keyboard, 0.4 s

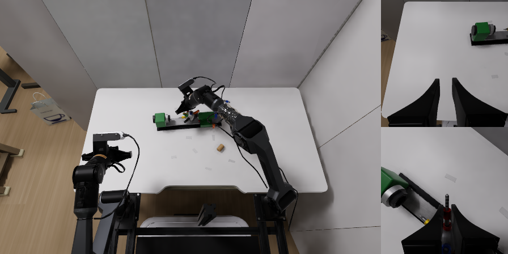R -27 903 581, -36 89 30, 73 6 68, 10. L -285 753 294, -4 77 64, 100 1 6, 17. Camera 1012, 0 89 46, 100 0 0

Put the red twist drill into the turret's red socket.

R> d4 f4 s5 x10
